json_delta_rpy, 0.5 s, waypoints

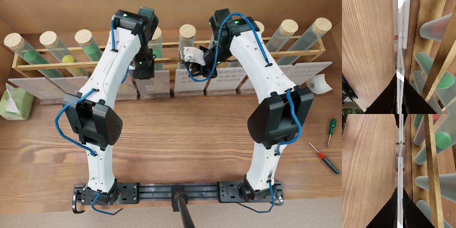R 411 -55 176, -4 54 -84, 100 6 -1, 6. L 404 108 177, 0 -3 -100, 100 4 0, 6. Camera 62 27 786, 31 -1 -95, -2 -100 0

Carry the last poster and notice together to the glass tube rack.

{"right": {"position": {"x": 0.3, "y": -2.2, "z": -3.2}, "rotation": {"roll": -0.8, "pitch": 0.4, "yaw": -0.7}, "grip": 0.00}, "left": {"position": {"x": -0.4, "y": -0.6, "z": -3.2}, "rotation": {"roll": 0.2, "pitch": 0.0, "yaw": 0.2}, "grip": 0.00}}
